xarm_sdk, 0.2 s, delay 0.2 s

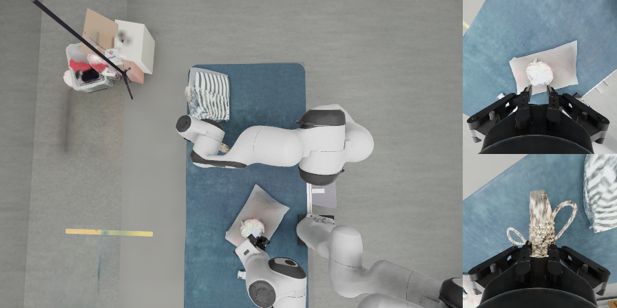R 555 -218 98, -23 11 -97, -40 -91 0, 27. L 339 236 241, -6 0 -100, -71 -70 5, 34. Camera 449 -99 1078, 0 -7 -100, -100 -3 0
right.set_servo_cartesian([555.4, -218.1, 97.9, -179.7, 14.9, -23.8])
right.set_gripper_position(274)
left.set_servo_cartesian([338.6, 236.0, 240.9, 177.4, 2.6, -45.7])
left.set_gripper_position(341)

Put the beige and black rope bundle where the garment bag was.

right.set_servo_cartesian([480.6, -217.7, 113.4, -180.4, 15.1, -19.5])
right.set_gripper_position(4)
left.set_servo_cartesian([338.4, 236.0, 240.8, 177.4, 2.5, -45.7])
left.set_gripper_position(344)
